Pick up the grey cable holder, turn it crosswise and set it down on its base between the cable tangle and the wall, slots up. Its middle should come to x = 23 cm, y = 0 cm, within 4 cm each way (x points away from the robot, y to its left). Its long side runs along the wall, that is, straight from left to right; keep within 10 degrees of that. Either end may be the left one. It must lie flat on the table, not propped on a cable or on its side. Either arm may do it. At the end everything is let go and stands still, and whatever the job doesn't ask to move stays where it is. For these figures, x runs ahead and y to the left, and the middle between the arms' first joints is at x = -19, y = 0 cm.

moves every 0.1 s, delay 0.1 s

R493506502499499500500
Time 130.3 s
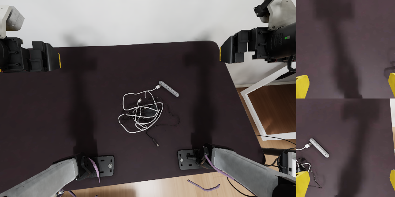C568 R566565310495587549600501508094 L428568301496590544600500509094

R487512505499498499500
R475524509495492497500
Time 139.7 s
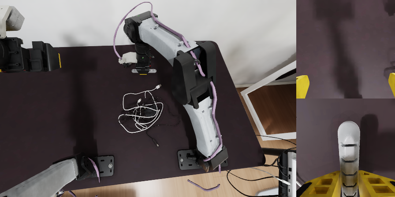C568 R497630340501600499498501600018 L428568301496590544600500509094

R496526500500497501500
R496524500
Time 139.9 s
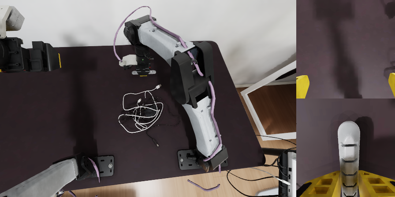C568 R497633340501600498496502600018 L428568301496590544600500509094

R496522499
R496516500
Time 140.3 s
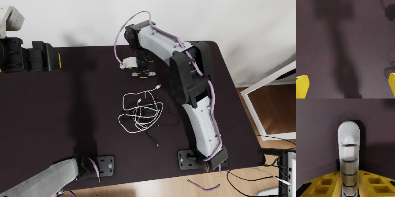C568 R496637340501600499495501600018 L428568301496590544600500509094

R498510497
R498510496
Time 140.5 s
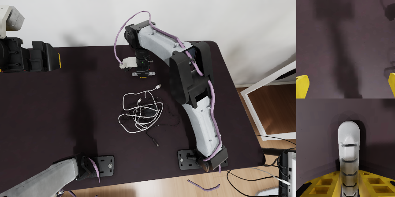C568 R496637340501600500495500600018 L428568301496590544600500509094

R498510496
R499510496
R499510496
R499510496
R499510496
R499510496
R499510496
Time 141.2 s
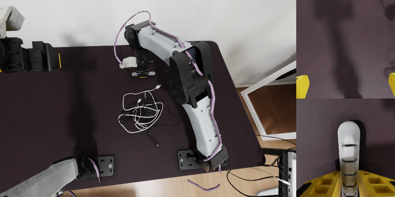C568 R496637341501600500495500600018 L428568301496590544600500509094

R498509496
R498506497
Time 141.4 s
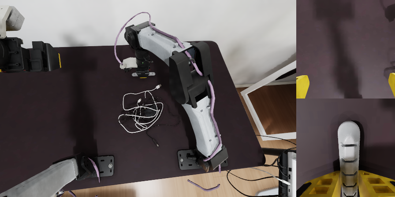C568 R496638340501600499495501600018 L428568301496590544600500509094

R498506497
R498506497
R498506497
R498506497
R498506497
R498506497
R498506497
R499506497
R499505497
R499502497499499500514
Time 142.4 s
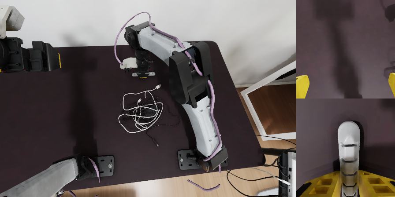C568 R496638340501600499495501600018 L428568301496590544600500509094

R499498497499499500511
R499495498499499500525
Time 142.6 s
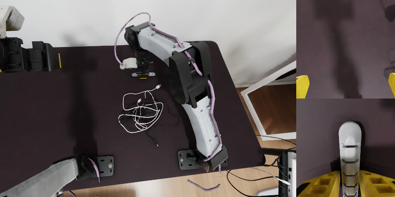C568 R496638340501600499495502600026 L428568301496590544600500509094

R499494501500500500518
R499488504501500501510
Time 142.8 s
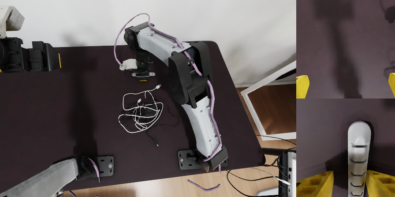C568 R496638338502600496494504600041 L428568301496590544600500509094

R499483508
R499470508503501501500
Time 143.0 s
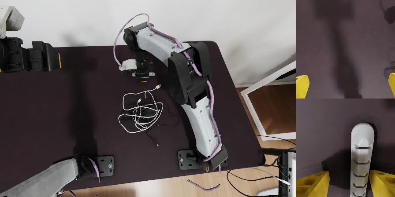C568 R496638338502600496493504600047 L428568301496590544600500509094

R500458506
R502449503
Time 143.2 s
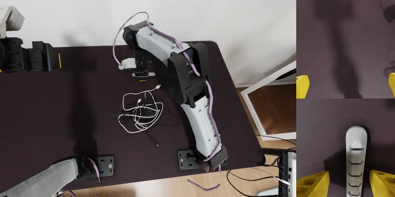C568 R495636339501600497493503600047 L428568301496590544600500509094

R505447500
R507457495
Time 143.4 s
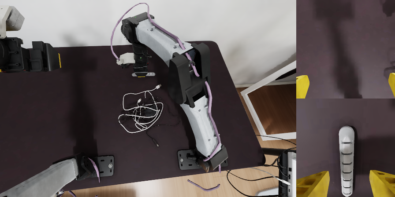C568 R494629341499600500493500600047 L428568301496590544600500509094

R509467492497501498500
R510479491496501497500
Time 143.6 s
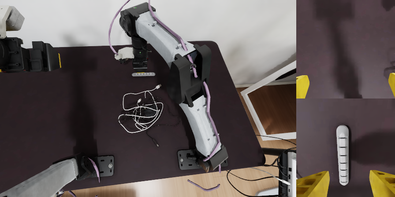C568 R493623342499600501493499600047 L428568301496590544600500509094

R510485492497501498500
R508488494
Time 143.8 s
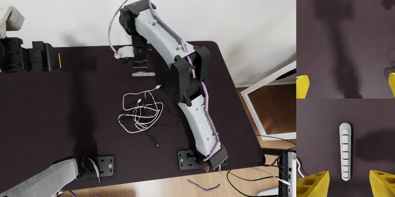C568 R494622341500600499493501600047 L428568301496590544600500509094

R507488496
R506486497
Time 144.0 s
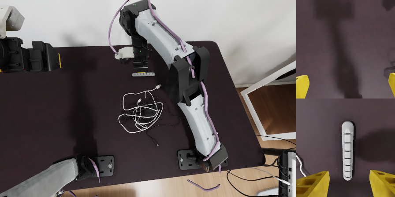C568 R494622341501600498493502600047 L428568301496590544600500509094

R506486497
R506486498
R506486498
R506486498
R506486498
R506486498
R506486498
R506486498
R506486498
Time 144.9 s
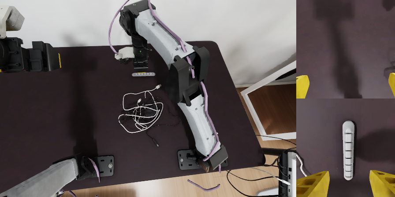C568 R494622340501600498493502600047 L428568301496590544600500509094

R505487499
R505487499
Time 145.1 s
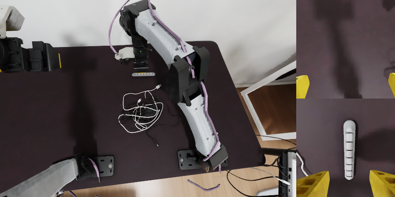C568 R494622340501600497493503600047 L428568301496590544600500509094

R504486500
R504487500
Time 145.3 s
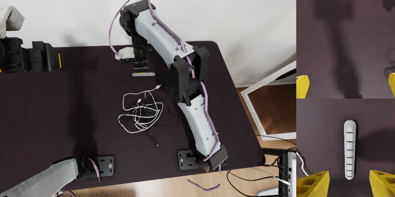C568 R495622340501600497493503600047 L428568301496590544600500509094

R504486500
R504486501
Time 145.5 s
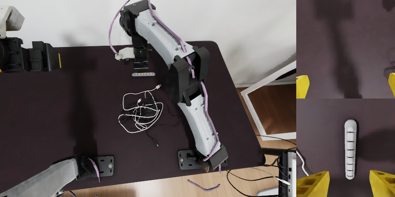C568 R495622340502600497493503600047 L428568301496590544600500509094

R504486501
R504486501
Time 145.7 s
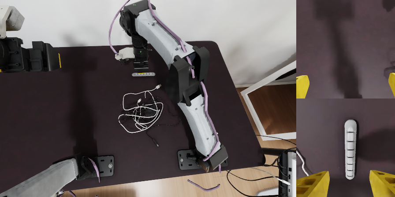C568 R495622340502600497493503600047 L428568301496590544600500509094

R504486501
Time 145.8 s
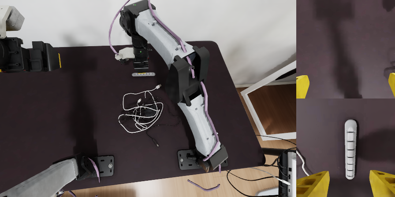C568 R495622340502600497493503600047 L428568301496590544600500509094

done
